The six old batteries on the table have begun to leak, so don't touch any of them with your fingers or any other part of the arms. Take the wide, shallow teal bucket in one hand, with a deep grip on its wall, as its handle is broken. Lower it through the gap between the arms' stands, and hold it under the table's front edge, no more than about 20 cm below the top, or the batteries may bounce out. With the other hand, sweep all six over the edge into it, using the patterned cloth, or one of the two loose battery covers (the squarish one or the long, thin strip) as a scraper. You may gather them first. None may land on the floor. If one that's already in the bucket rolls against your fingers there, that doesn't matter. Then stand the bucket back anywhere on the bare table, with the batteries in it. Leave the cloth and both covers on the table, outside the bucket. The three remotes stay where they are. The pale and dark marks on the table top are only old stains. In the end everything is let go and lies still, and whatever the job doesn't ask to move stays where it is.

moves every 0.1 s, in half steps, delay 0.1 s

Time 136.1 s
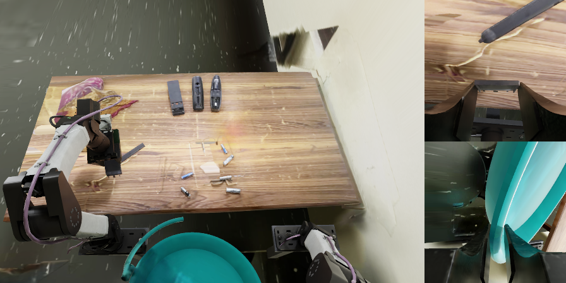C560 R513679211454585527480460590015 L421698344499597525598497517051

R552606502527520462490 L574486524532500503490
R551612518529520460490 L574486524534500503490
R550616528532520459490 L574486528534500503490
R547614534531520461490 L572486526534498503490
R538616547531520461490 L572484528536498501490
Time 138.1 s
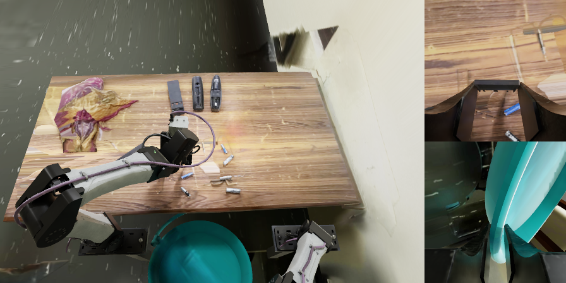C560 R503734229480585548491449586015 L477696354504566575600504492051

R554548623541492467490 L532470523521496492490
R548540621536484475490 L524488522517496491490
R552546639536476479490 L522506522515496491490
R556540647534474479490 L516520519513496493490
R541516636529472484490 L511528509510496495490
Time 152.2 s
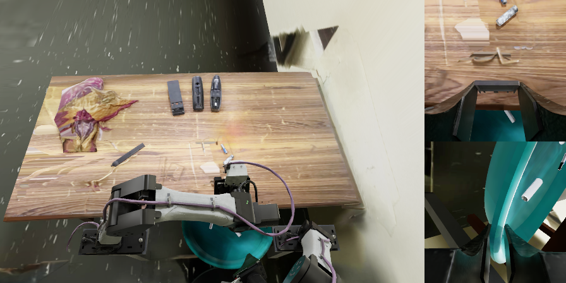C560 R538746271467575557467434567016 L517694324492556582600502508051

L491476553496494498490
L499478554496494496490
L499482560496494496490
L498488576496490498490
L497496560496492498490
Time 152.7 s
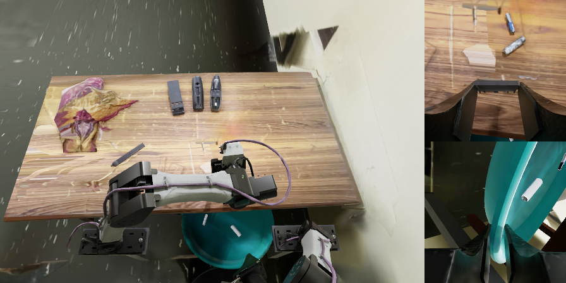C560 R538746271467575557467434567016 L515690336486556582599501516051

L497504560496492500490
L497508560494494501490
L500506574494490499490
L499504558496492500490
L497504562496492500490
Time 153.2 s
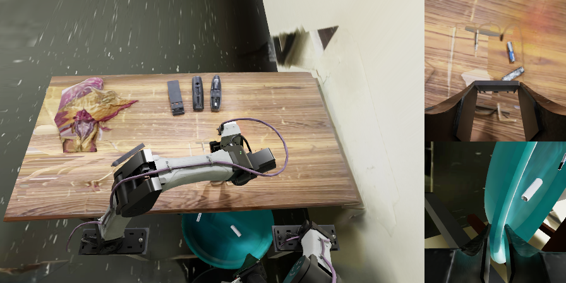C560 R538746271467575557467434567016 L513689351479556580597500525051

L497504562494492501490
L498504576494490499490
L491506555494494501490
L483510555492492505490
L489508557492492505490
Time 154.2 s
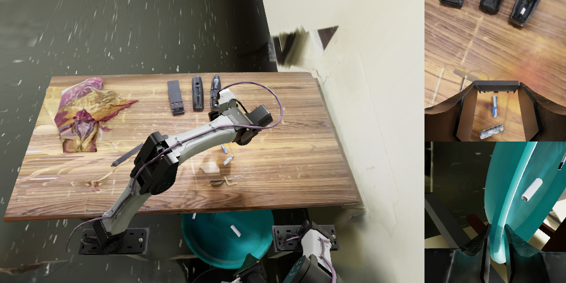C560 R538746271467575557467434567016 L512688381467556576591496542051

L483518539489494507490
L480528524487496507490
L483536511487500507490
L490538501489502507490
L494536499490502505490
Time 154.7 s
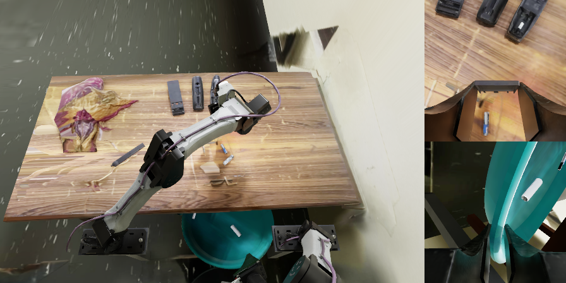C560 R538746271467575557467434567016 L511690388463556574589497546051

L496538502492502505490
L496542502492502503490
L496538502492502503490
L494538499492502503490
L496536500494502501490
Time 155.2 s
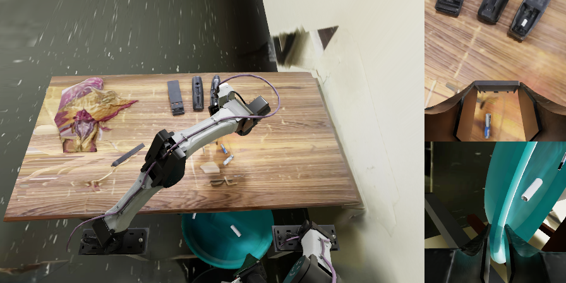C560 R538746271467575557467434567016 L510692388462556573589499546051

L496534500494502501490
L496530500494502501490
L498520502494502501490
L498520500494502501490
L496520500494502501490
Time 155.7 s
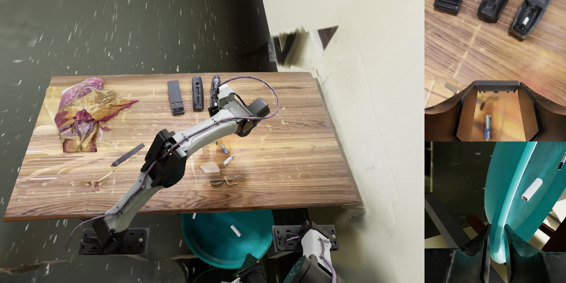C560 R538746271467575557467434567016 L510694388462556573589500546051

L498518500494502501490
L498516500
L500510498
L500506498
hold
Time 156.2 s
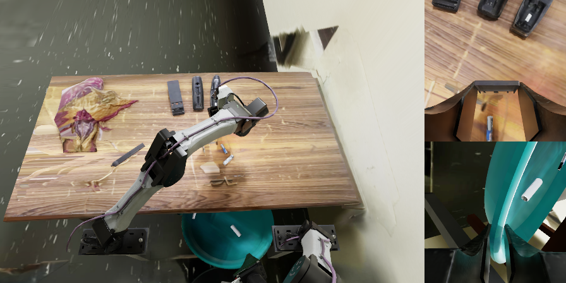C560 R538746271467575557467434567016 L510697388462558572589502546051

hold
hold
hold
L501512486
L502526472500496500490
L500524452502492498490
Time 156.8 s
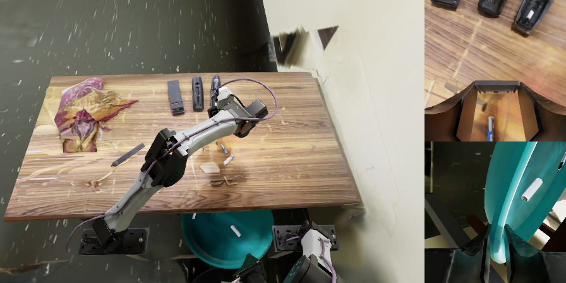C560 R538746271466575557467434567016 L508701386460559570589505546051

L505502442507486493490
L510494425504484494490
L512494407499482494490
L523494398494488497490
L533494400494492499490
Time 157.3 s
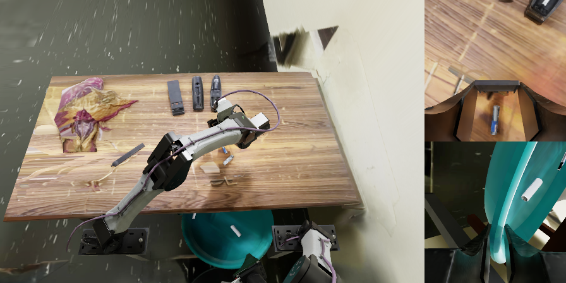C560 R538746271466575557467434567016 L510702376456557570585500553051

L538494411496496502490
L535494415498500504490
L533492417498506504490
L533492417498512504490
L539492419498518504490
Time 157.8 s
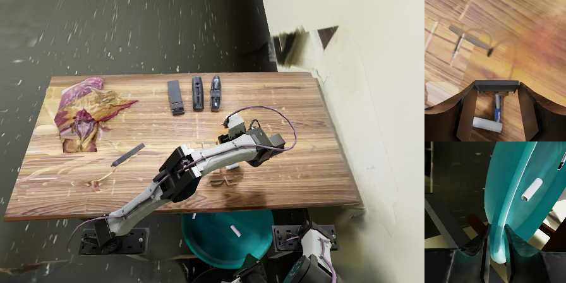C560 R538746271466575557467434567016 L521703362460557571587499550051

L541492421497522506490
L547492420494528503490
L557492415492532499490
L560494407488536497490
L561496401486538495490
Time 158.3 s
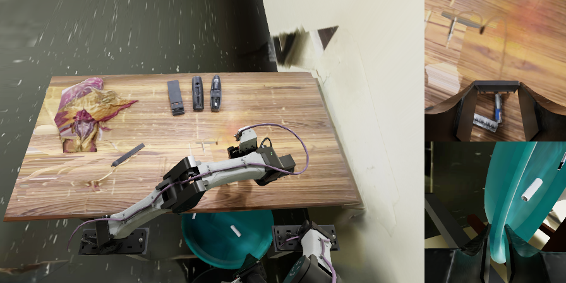C560 R538746271466575557467434567016 L528702352469551580594502535051

L551496396487538493490
L545498393487536493490
L535498391485532493490
L529498390485530493490
L519500389485528493490
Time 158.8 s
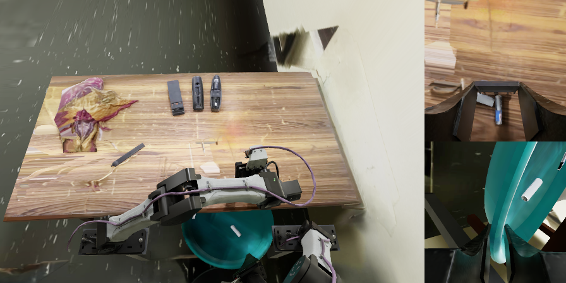C560 R538746271466575557467434567016 L534702336485551585599503516051

L514500387484526495490
L504500388482520494490
L495500389484514497490
L481502396482508496490
L470502403482502496490
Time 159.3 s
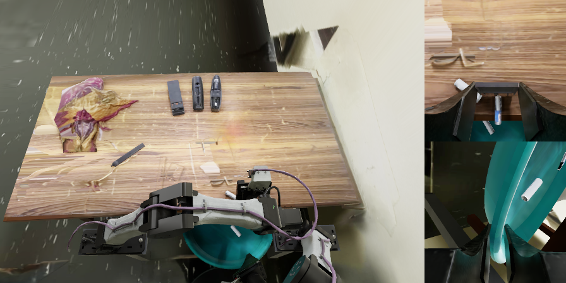C560 R538746271466575557467434567016 L536702320497551586600501503051

L466502425482500500490
L469490443484498503490
L473476460484498505490
L474452472485500507490
L476426478485502507490
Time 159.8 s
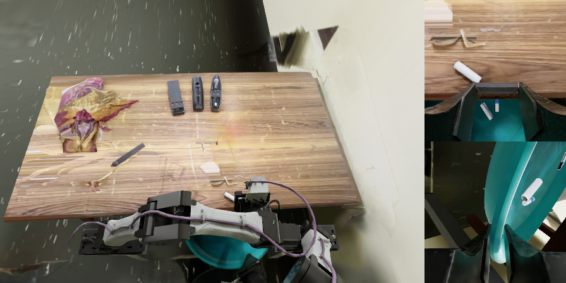C560 R538746271466575557467434567016 L534702314498553585600498504051

L480428480488502505490
L485428487494502501490
L489434491
L491438491
L493440493
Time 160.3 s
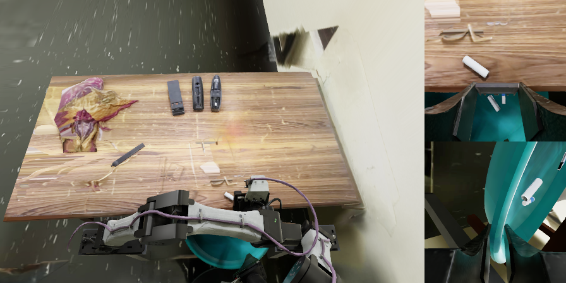C560 R538746271466575557467434567016 L532700312495557582600503504051

L495440494
L497444494499502494490
L497460494
L497484494
L496506496
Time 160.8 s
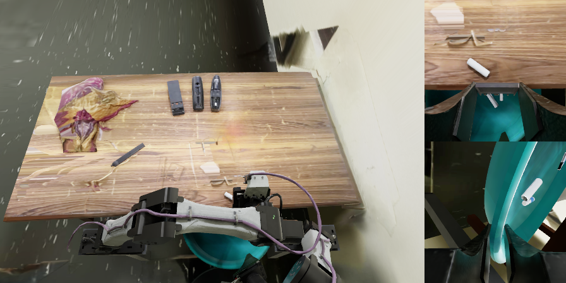C560 R538746271466575557467434567016 L532691312498558582600499503051

L500512498
L500512500
L500512500
L500512500
L500510500
L500510500
L502510500
L500510500
L500510500
L489508529
L479504556
L481500555
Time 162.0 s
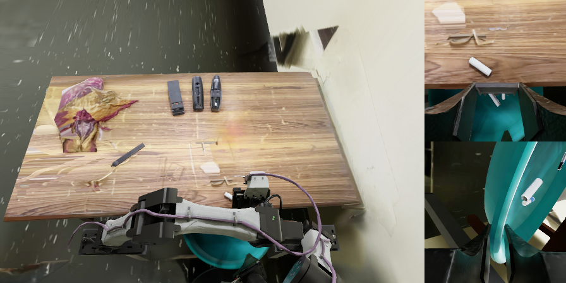C560 R538746271466575557467434567016 L530695312496558581600505501051

L484476573501498492490
L487456579501500484490
L483452583503502484490
L485456587503502484490
L491466580503502484490
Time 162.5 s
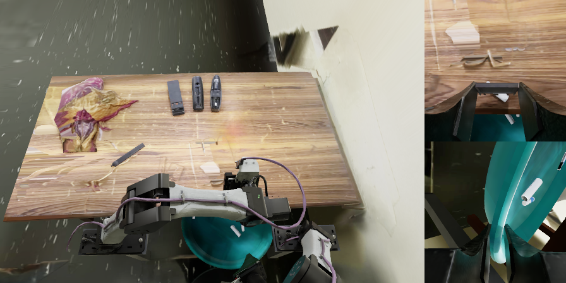C560 R538746271466575557467434567016 L523694327493558581600508503051

L496472566503504486490
L502474552503504486490
L507480539503502484490
L510484529503502484490
L508488523503500484490
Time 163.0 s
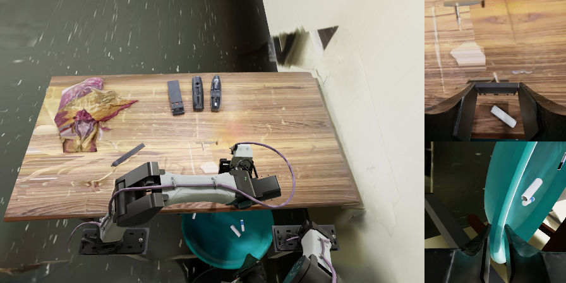C560 R538746271466575557467434567016 L520696335493559581600509502051

L506488521503500484490
L506486521504498482490
L506488519504498482490
L509486517504498482490
L511486515503498484490
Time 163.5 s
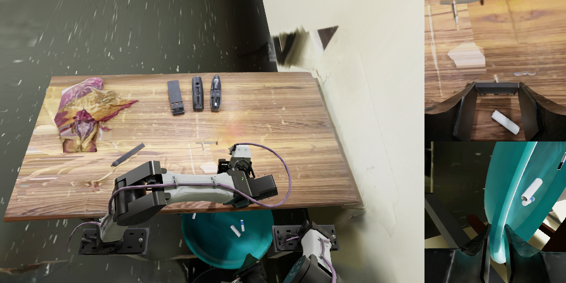C560 R538746271466575557467434567016 L520700336494559580600509501051

L511480515503498484490
L509478515503498484490
L507478515503496486490
L505478514503496486490
L505476514503496486490
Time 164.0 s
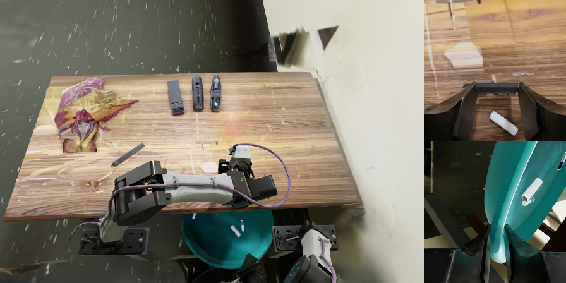C560 R538746271466575557467434567016 L520700336495559580600507500051

L505476514503496486490
L503478512503498488490
L503480508503498490490
L506486503503500494490
L504494500
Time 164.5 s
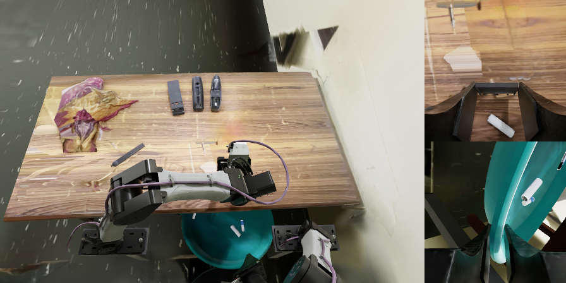C560 R538746271466575557467434567016 L521697338497558581600502502051

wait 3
L497518484500498500490
L493534469500496500490
L480536450500492500490
L471532435500492502490
L477522422502498502490
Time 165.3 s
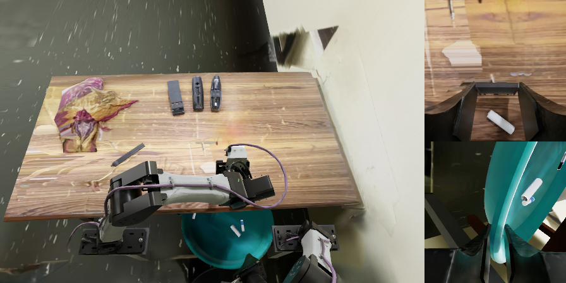C560 R538746271466575557467434567016 L520701333498559581600499504051

L475512418504502504490
L479502416504504504490
L479502412501504506490
L479502416501502508490
L476502426503500508490
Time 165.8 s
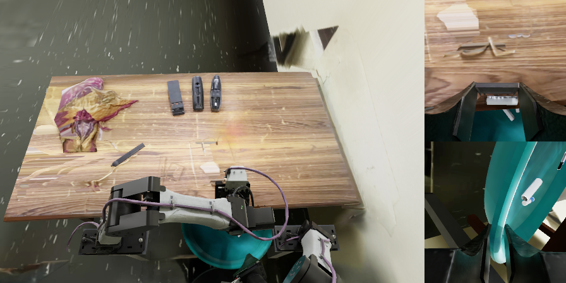C560 R538746271466575557467434567016 L520702316503559581600498498051

L478502448503498508490
L480490470501496508490
L485476489503494508490
L488452501503496508490
L487434507503496508490
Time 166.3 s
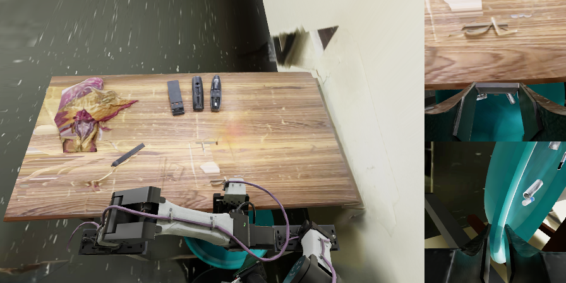C560 R538746271466575557467434567016 L519700310502559581600498499051

L485446507503498508490
L484460505503498508490
L482476502503500508490
L486484503503500508490
L488486503503500506490
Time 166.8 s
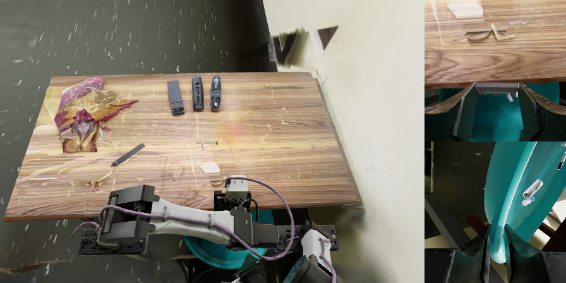C560 R538746271466575557467434567016 L519695310502559581600498499051

L488486503501500506490
L490486503
L494486503
L498490502
L498496502
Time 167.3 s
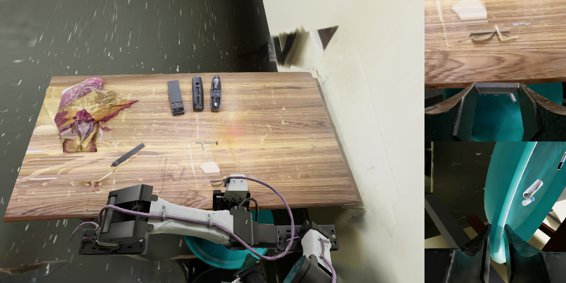C560 R538746271466575557467434567016 L518693310501559581600501499051

hold
hold
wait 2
R498490480 L479504508496498500490
R495482459498500498490 L457506512488498499490
R491474439 L428512520480496498490
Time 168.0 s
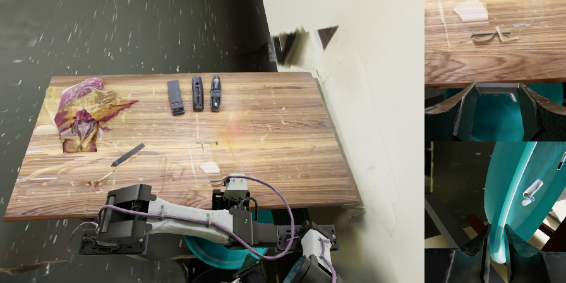C560 R537745269466575557466434567016 L515692311500559581600501499051

R494470429 L420520519472496496490
R502468430498502496490 L423528513466498495490
R512476455499504492490 L454534500470502495490
R518476459501506490490 L456536496468504495490
R518474455501506488490 L452540498466504495490
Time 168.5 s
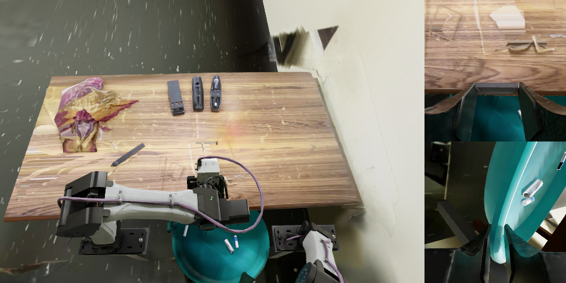C560 R532741255462575554466435568016 L498691316497568573600500504051

R515470439499506488490 L434540502462502495490
R514478449499504490490 L456532500468502493490
R518480453501504488490 L460530497469506491490
R523480460503506486490 L454536496466506493490
R522476450505506484490 L436540501462506493490
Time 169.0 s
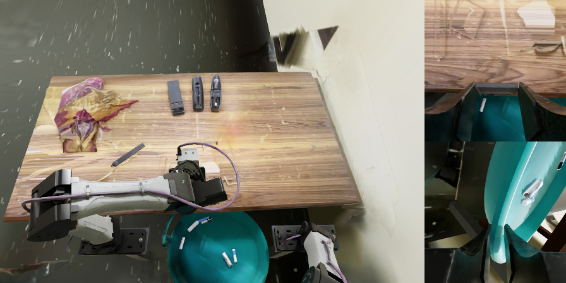C560 R530735242462577552466437569016 L483694320495578562600500508051

R521482460503504486490 L458530498468506493490
R522480458503504486490 L462530495469510491490
R523474460503504486490 L460532497467510491490
R522468452503506486490 L440536501463508491490
R523476462503504486490 L462528497471510491490
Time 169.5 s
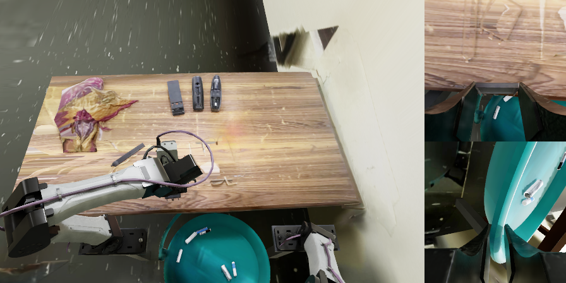C560 R528729230462578550464438570016 L467696324493587548599500514051

R525472464503504486490 L466528493469514491490
R529466466507504487490 L460530495467516489490
R528458458507504487490 L440534501463510489490
R527466468505504488490 L460528497471512489490
R528460474507504489490 L468526493469516487490
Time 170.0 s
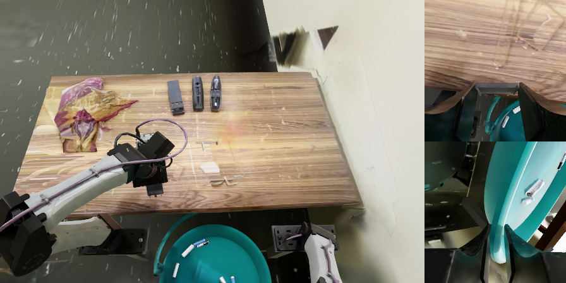C560 R527721219461579547463440571016 L453697328493593535598500519051

R530454480509506489490 L462528493467518487490
R528442474509506489490 L442530499463512487490
R530454480507504491490 L462528497467514487490
R533450495511504491490 L466526497467516485490
R533444509515504491490 L463520507467516483490
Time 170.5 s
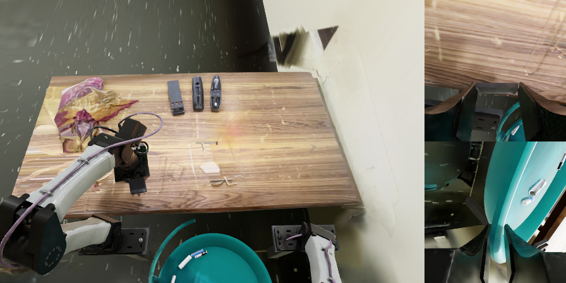C560 R527711212460579547463439570016 L440700328494598519598502518051

R529428513517504493490 L450516518467510481490
R525442512512504495490 L469516513475512484490
R523452536516504497490 L469518509475514482490
R523456564518504498490 L463516511471512482490
R521448584522504500490 L444518519467508481490
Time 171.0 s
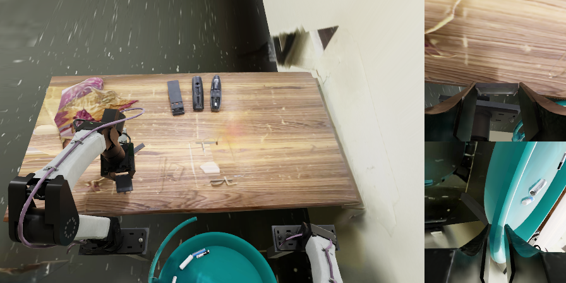C560 R529704213461576551464436568016 L426701332496600504598503519051

R518446576516504501490 L463520513475508482490
R509444577512506505490 L465520507476508480490
R505452587510506505490 L459518507472506480490
R503462603512508505490 L444520517468504479490
R500472576506508504490 L461522509473504482490
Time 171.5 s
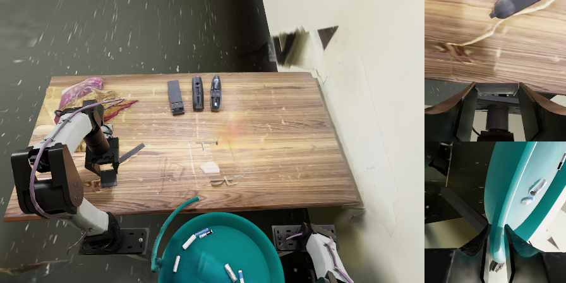C560 R532699229461570560464428560016 L412703337499599489598504521051

R496480568501510506490 L466522503473506482490
R496488570499510506490 L460520501471504484490
R501492586502510504490 L447522510467502483490
R500490570500510504490 L458524498471500485490
R498490568500510504490 L477522490475502486490
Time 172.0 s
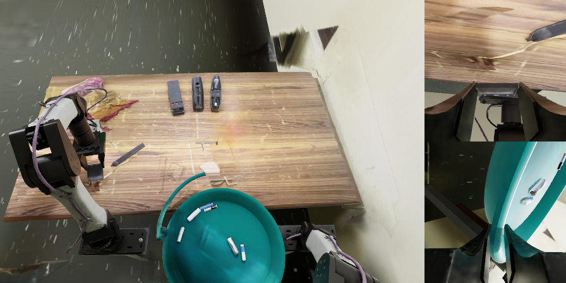C560 R531698245464566565470425559016 L399704341502597478598503522051

R496494570500510502490 L491516485477504486490
R499498586500512500490 L489518491479502486490
R500496568500510500490 L495522490481500486490
R500496566500508500490 L503536486483500487490
R498498568500508500490 L511546485485500487490
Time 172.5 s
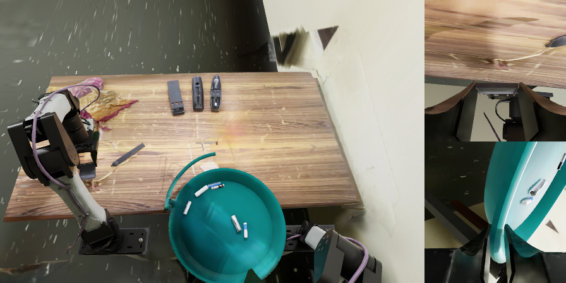C560 R531699259469565569475424561016 L395704341503596472598503521051

R500500576500510500490 L515554489487500487490
R501500586500514500490 L515558489489500487490
R501500588500514500490 L515564491491500487490
R499502582500510500490 L515564491493500489490
R499502582500510502490 L515562491493500489490
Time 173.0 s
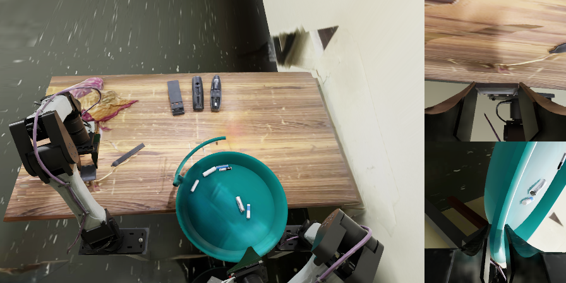C560 R532700276477565572481424562016 L395708341504595470598503520051

R499504582500508502490 L515558491493500489490
R497504578500506504490 L515556491493500489490
R495504580500506504490 L515552489491500489490
R493504582501504506490 L515548489491500487490
R489504579501504506490 L515546489491500487490
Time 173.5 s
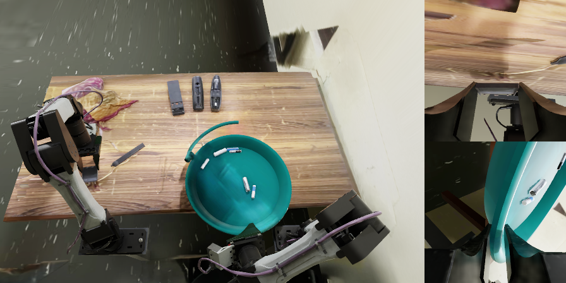C560 R534701293486566574486425564016 L395711341503595470598503520051

R489504581501502508490 L515542487493500487490
R485506581501502510490 L515540487493498489490
R481506577503502512490 L517538487493498489490
R476504574503500512490 L517538487491498489514
R470504574503500514490 L515532489493498489510
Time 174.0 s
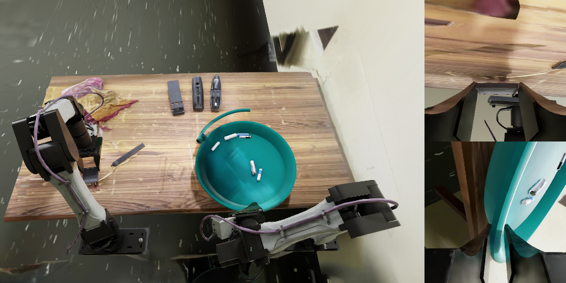C560 R538704309495567574489426566016 L395714340504595468598502520051

R464514551505498516490 L512520495497498492522
R460522527504494518490 L508508499501498494512
R457528508504492520490 L508490503503500494508
R457530504504494520490 L506476503
R460526503502496520490 L506466501502500498500
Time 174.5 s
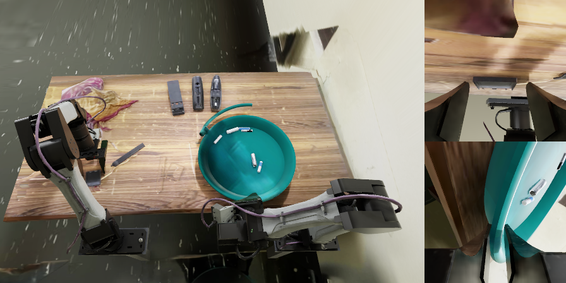C560 R538707316495566575489425565016 L396717339507594467598500520073

R464520499500496518490 L504458500
R466516497498498518490 L504452498504500500500
R470514497499498516490 L504446500506500501500
R470514497499498516490 L504442502508500501500
R472514498497498516490 L504440502510500501500
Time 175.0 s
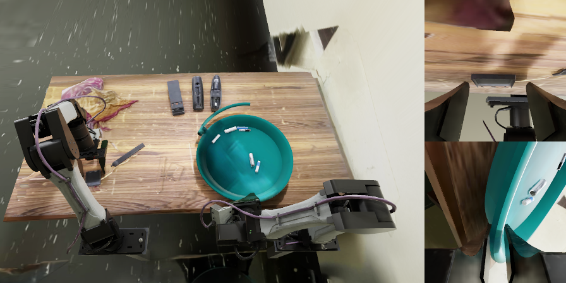C560 R537709316494565576490424564016 L397715339508594466598499520073

R472514496497498514490 L504442502510500501500
R474514496497498514490 L502446502508500501500
R474514496497498514490 L502452502
R474512496497498514490 L502458500
R474512496497498514490 L502460502
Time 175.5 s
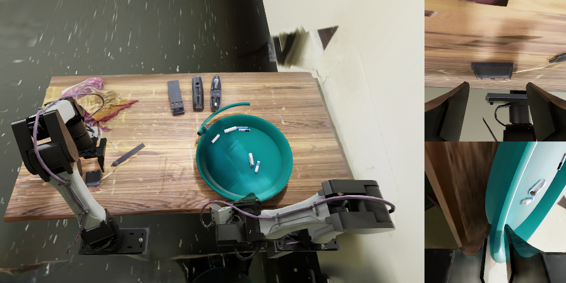C560 R537709317494564576490423564016 L397712339508594468598499520073

R474512496497498514490 L500462504506500503500
R476512496497498514490 L500462504506500503500
R478508496497498512490 L500462504506500503500
R480506496495498510490 L499466506506500503500
R484504495495498508490 L499476506
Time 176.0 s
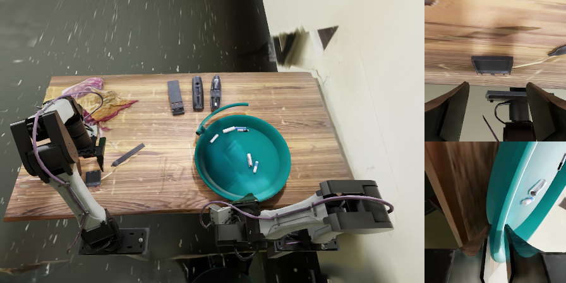C560 R536710317491564576492423563016 L397708339507595470598499520073

R488504495497500506490 L502490502
R492504495497500506490
R494502496 L502504498
R496502496 L502504500
R496502496 L502504500
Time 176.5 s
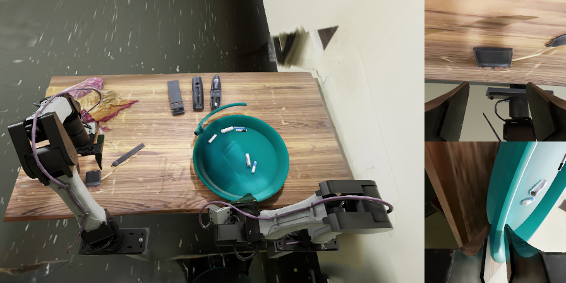C560 R535711317490564576492423563016 L397707339507595471598499520073

R496502498 L502504500
R496502498 L500504500
R496502498 L500504500
R496502498 L500504500
R496502498 L500504500
R496500498 L500504500
L500504500
L500504500
R498500498498500502514 L506478499514500503500
R498500498498500502513 L510454497528500504500
R498498498498500502525 L514430495542500508500
R504496498498500498515 L514416503551500510500
R509484487498502496509 L511434507543500510500
R512474475 L507456509534502507500
